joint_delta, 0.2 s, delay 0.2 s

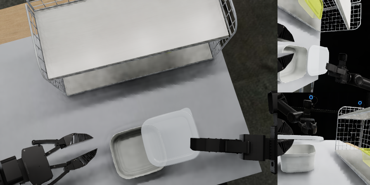R joints 22 -79 44 -127 -107 2 35, 178 -96 119, 32 94 -13, 1 -14 -99, 6. L joints 29 66 -13 -114 30 -19 -45, 239 132 117, 10 -95 -30, -99 -10 -1, 23. Camera 198 31 965, 15 -4 -99, -27 -96 0

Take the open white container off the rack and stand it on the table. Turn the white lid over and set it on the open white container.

R464578501508530552439494 L691568641546556385514501
